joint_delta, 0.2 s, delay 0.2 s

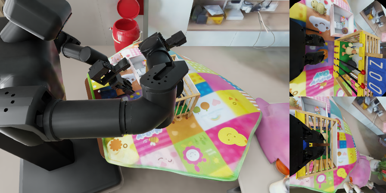R joints -98 -20 106 -98 -150 0 -71, 521 22 253, 49 -1 -87, -3 -100 0, 12. L joints -1 38 -40 -135 80 36 79, 323 100 116, 58 -1 -81, 0 -100 1, 21. Camera 189 -481 915, 19 53 -83, 94 -34 0

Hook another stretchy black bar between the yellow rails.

R500500500500500500500488 L403520537625856551608501
